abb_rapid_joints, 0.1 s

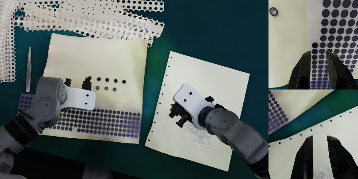R joints -26 -62 13 -35 64 67 8, 252 -110 86, 40 50 -77, 77 -64 -1, 18. L joints -57 62 -60 -10 11 41 -80, 257 178 29, -3 0 -100, -99 10 3, 20. Camera 149 -1 864, 17 0 -98, 0 -100 0
T_ROB_R: MoveAbsJ [-25.8,-61.9,12.5,-35.0,64.0,67.1,8.4], vmax, fine, tool0;
T_ROB_R: g_MoveTo 17.9;
T_ROB_L: MoveAbsJ [-56.7,62.0,-59.8,-10.0,11.1,41.2,-79.6], vmax, fine, tool0;
T_ROB_L: g_MoveTo 20.0;

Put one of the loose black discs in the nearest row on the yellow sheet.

T_ROB_R: g_MoveTo 18.6;
T_ROB_L: MoveAbsJ [-57.2,62.1,-59.4,-10.4,11.4,41.8,-79.5], vmax, fine, tool0;
T_ROB_L: g_MoveTo 18.9;
